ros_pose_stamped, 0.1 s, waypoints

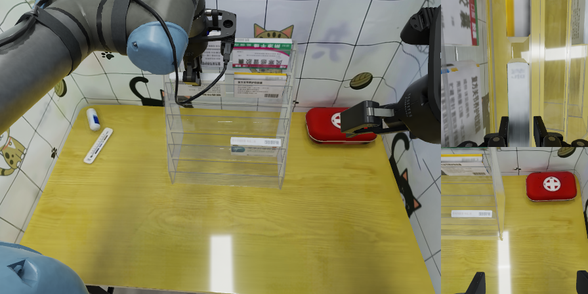R 371 -220 416, 49 2 -87, 1 -100 -2, 88. L 641 85 302, 31 -1 -95, -95 3 -31, 28. Camera 77 -5 747, 62 4 -79, 4 -100 -2
right_pose: {position: {x: 0.3714, y: -0.2197, z: 0.4162}, orientation: {x: -0.967, y: -0.001, z: -0.256, w: 0.009}}
right_gripper: {position: 0.0876}
left_pose: {position: {x: 0.6406, y: 0.0848, z: 0.3016}, orientation: {x: -0.686, y: 0.711, z: -0.111, w: 0.108}}
left_gripper: {position: 0.0279}

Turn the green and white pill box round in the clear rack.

left_pose: {position: {x: 0.6414, y: 0.0850, z: 0.3009}, orientation: {x: -0.685, y: 0.711, z: -0.112, w: 0.109}}
left_gripper: {position: 0.0173}
